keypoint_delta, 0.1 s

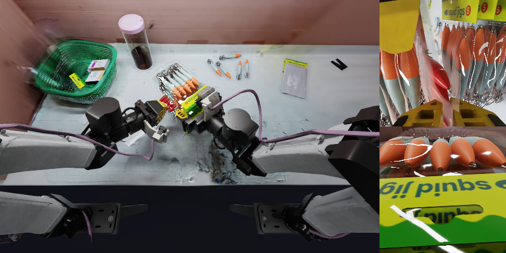R 7 424 272, -64 14 76, 77 0 64, 90. L -84 453 273, 72 29 63, -21 96 -20, 6. Camera 554, 0 91 42, 100 0 0

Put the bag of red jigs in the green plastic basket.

R500500500510500509490500492 L498499499502493502499505500
